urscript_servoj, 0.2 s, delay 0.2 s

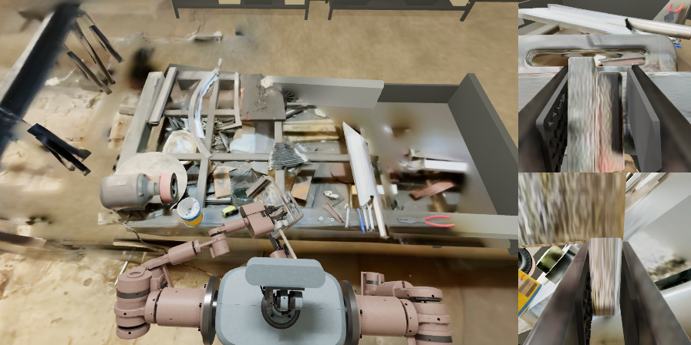R joints -81 90 5 -51 74 -59 2, 378 10 17, 88 47 0, 31 -60 -74, 12. L joints 58 77 -20 -95 -18 23 -17, 448 -32 156, 44 -85 -30, -89 -46 0, 27. Camera -89 38 1318, 54 3 -84, 4 -100 -1
servoj([-1.4120, 1.5760, 0.0932, -0.8895, 1.2997, -1.0268, 0.0364]) # right
rq_move(218) # right
servoj([1.0069, 1.3401, -0.3573, -1.6651, -0.3223, 0.4014, -0.3000]) # left
rq_move(171) # left

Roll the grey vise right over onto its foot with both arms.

servoj([-1.4062, 1.5749, 0.0898, -0.8873, 1.3035, -1.0247, 0.1198]) # right
rq_move(255) # right
servoj([0.9194, 1.4013, -0.3292, -1.6449, -0.3778, 0.5658, -0.3197]) # left
rq_move(255) # left
